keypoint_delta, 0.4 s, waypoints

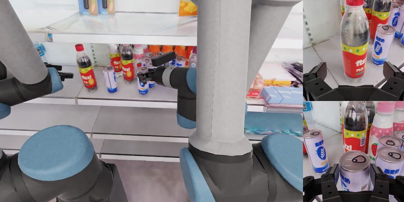R -24 375 575, -59 37 71, 77 0 64, 47. L -353 354 550, 56 47 68, 78 0 -63, 85. Camera 501, 1 69 73, 100 -1 0

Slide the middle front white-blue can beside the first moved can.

R402502512531500524469500473 L500500500502500496496499502
